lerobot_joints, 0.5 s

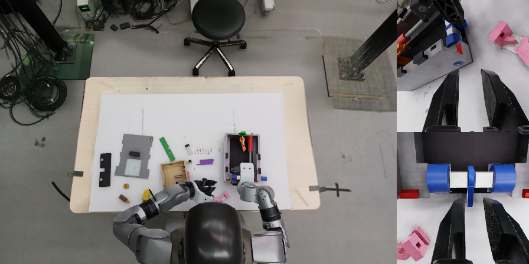R joints -8 -20 8 -15 80 70 -65, 206 -142 30, 31 -3 -95, -5 -100 1, 16. L joints -24 41 -60 -6 23 -3 -20, 190 -33 60, 23 -79 -57, -75 22 -62, 20. Camera 65 38 1115, 31 -1 -95, -1 -100 1
{"right_j1.pos": -8.0, "right_j2.pos": -19.7, "right_j3.pos": 7.7, "right_j4.pos": -14.7, "right_j5.pos": 80.5, "right_j6.pos": 69.8, "right_j7.pos": -65.2, "right_grip.pos": 20, "left_j1.pos": -24.4, "left_j2.pos": 41.3, "left_j3.pos": -60.4, "left_j4.pos": -6.3, "left_j5.pos": 23.2, "left_j6.pos": -2.6, "left_j7.pos": -20.0, "left_grip.pos": 24}

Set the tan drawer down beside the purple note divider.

{"right_j1.pos": 4.5, "right_j2.pos": -27.3, "right_j3.pos": -6.0, "right_j4.pos": -29.8, "right_j5.pos": 94.3, "right_j6.pos": 73.3, "right_j7.pos": -66.9, "right_grip.pos": 21, "left_j1.pos": -25.2, "left_j2.pos": 50.9, "left_j3.pos": -51.4, "left_j4.pos": -6.2, "left_j5.pos": 2.2, "left_j6.pos": -4.2, "left_j7.pos": -30.7, "left_grip.pos": 26}
